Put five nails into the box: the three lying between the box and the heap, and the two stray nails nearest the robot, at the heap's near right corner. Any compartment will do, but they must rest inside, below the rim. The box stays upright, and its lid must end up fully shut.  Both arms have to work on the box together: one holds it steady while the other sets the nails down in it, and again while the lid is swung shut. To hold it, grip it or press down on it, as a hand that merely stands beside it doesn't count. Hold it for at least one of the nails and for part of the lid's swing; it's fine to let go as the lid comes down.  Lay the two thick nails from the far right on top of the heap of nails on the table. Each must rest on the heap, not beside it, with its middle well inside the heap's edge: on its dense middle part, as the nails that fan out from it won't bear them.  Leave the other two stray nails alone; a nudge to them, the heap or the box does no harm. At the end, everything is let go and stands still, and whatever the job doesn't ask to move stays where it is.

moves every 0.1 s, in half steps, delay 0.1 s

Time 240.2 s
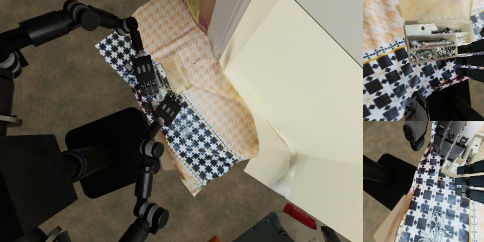C587 R463770279443580481422440483114e459713164 L439785324482596523577528442114e395688366

hold
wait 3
L498498501502500499500
L498496501
L498494501
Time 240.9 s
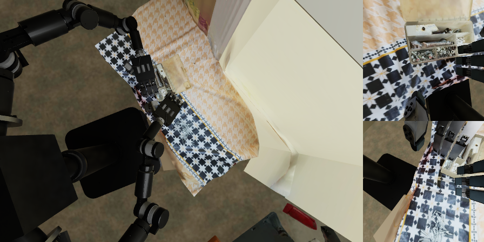C587 R463770279443580481422440483114e459713164 L439785325482596523577528442114e395687367

L500496503
L500496503
hold
hold
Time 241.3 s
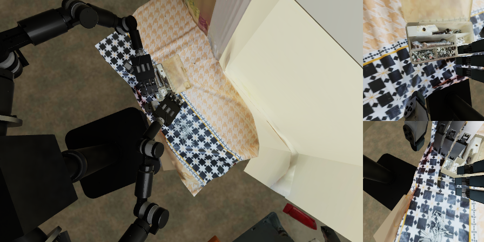C587 R463770279443580481422440483114e459713164 L439784325482596524577528443114e395687367

hold
hold
L503500495
L506500489
L505498488498502501500
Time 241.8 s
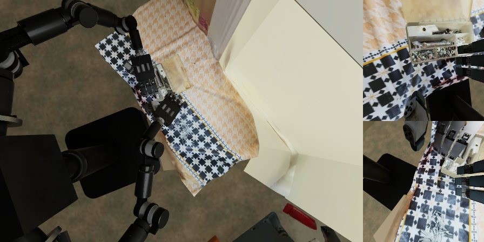C587 R463770279443580481422440483114e459713164 L439784325482595524577529443114e395686367

L505496490
L505496493
L503496492
L503496492
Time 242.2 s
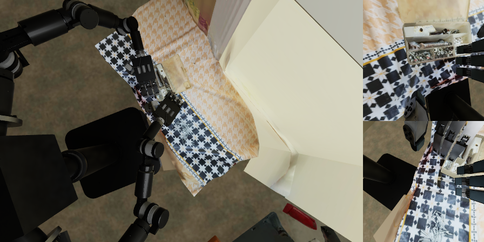C587 R463770279443580481422440483114e459713164 L440783323482596523576529442114e396686367

L502496496
L502484496
L502472496
L502482499
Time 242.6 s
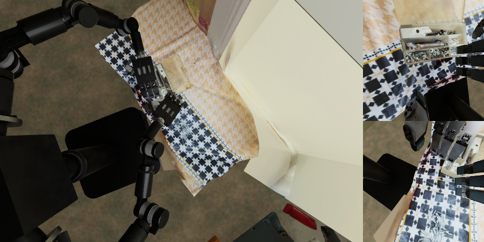C587 R463770279443580481422440483114e459713164 L441781321482596523576528442114e396684367

L501494502
hold
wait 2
L495504494497494500500
L492504488493486501500
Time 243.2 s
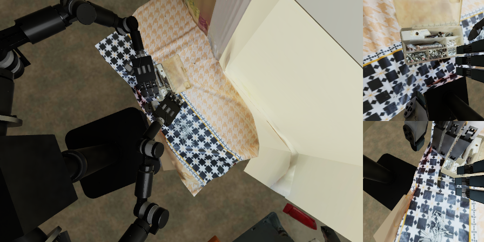C587 R463770279443580481422440483114e459713164 L440779321482596523577528442114e395682368

L489504491494486502500
L492504491497488500500
L495506491498490501500
L496506493498490501500
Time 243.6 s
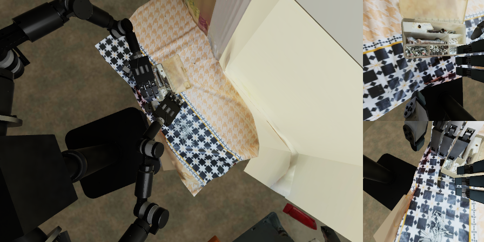C587 R463770279443580481422440483114e459713164 L438781319479596518581527448114e391682372

L496504493500492500500
L495502494500494500500
L497504497e482508510
L499506498e487514506
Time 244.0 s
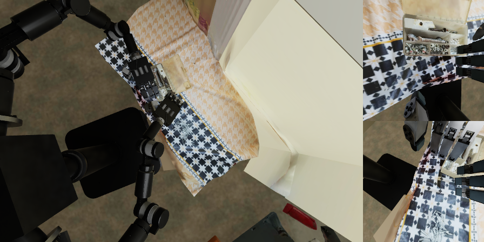C587 R463770279443580481422440483114e459713164 L438781317479596516584527453114e389682373

L498508501
L498508501
L500506500
L500504500
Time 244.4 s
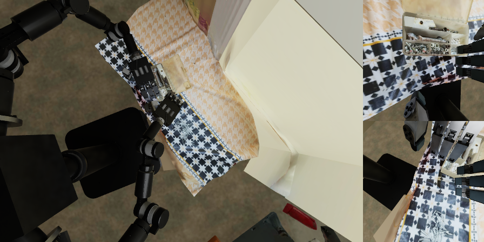C587 R463770279443580481422440483114e459713164 L437783318478596516584527453114e388684374

L500504500
L500504500
hold
L500502500
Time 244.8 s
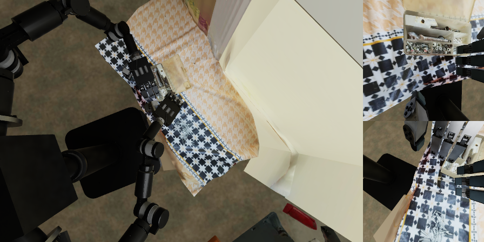C587 R463770279443580481422440483114e459713164 L437784318478596517584527453114e388685373

L500504500
L502506499
L500506500
L500504500
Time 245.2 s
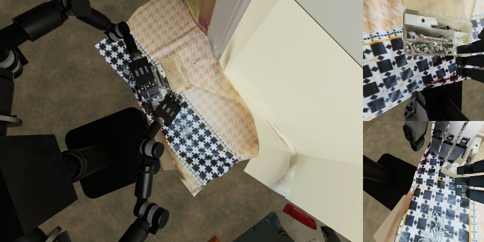C587 R463770279443580481422440483114e459713164 L437785318478596517584527453114e388685373

L500504500
L500506500
hold
hold
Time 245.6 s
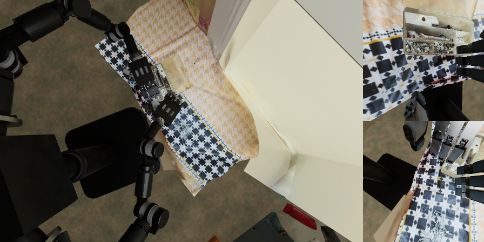C587 R463770279443580481422440483114e459713164 L437786318478596517584527453114e388686373

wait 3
L499496498
L499494496501498502500
L497496497
L497500500
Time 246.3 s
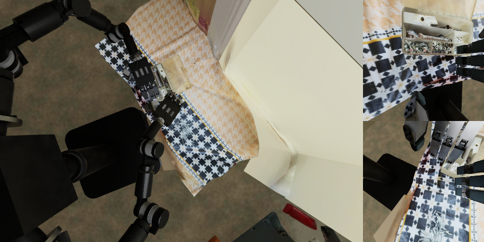C587 R463770279443580481422440483114e459713164 L437785317478596517584528454114e388685373

L500504500
L500504500
L499504498
L498506501
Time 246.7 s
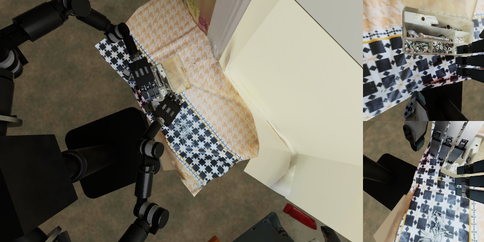C587 R463770279443580481422440483114e459713164 L437785317478596517585528454114e388686373

hold
hold
hold
L501500502
L504500502
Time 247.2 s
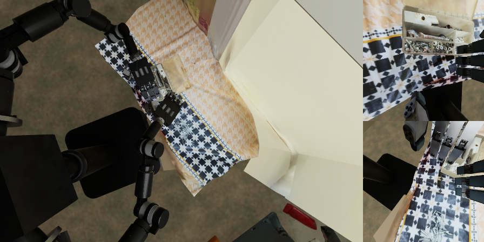C587 R463770279443580481422440483114e459713164 L437786317478596516585527454114e388686373

hold
L501500502
L503500503
L503500503
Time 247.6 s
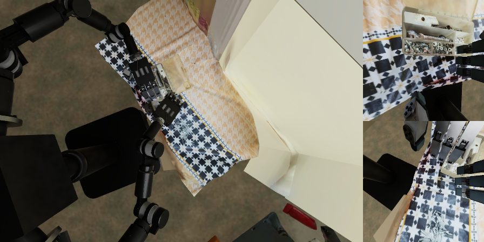C587 R463770279443580481422440483114e459713164 L438786318478596516584527454114e388686372

L504502502
L505500503
hold
hold
